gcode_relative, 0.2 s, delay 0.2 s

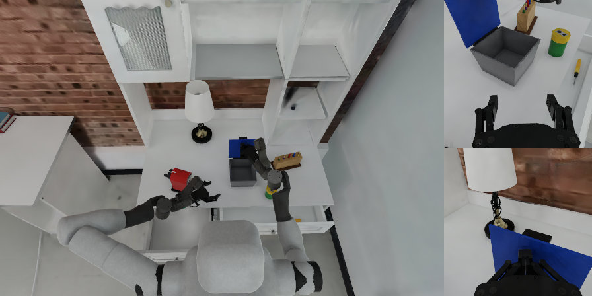R 605 -101 207, 87 45 -19, 46 -89 0, 0. L 401 44 135, 49 -78 -38, -85 -53 0, 69. Camera -96 25 1195, 57 -2 -82, -2 -100 1

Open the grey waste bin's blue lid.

T1 G91 G1 X-9.3 Y-4.1 Z1.3
T2 G91 G1 X-3.6 Y11.5 Z4.9 A0.0 B0.0 C0.0 S70.2
